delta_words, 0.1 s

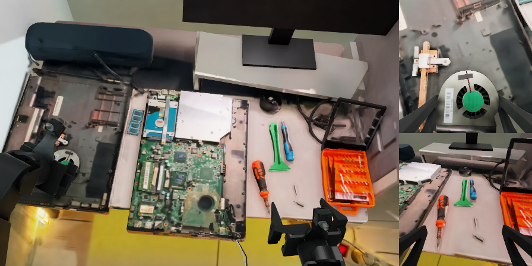R 250 750 205, -7 36 93, 100 -3 9, 99. L -253 799 299, 22 88 43, 90 0 -44, 74. Camera 821, 6 90 44, 100 -6 0

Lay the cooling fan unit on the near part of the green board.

L right 1 up 34 away 2 tipaway 1 close 11
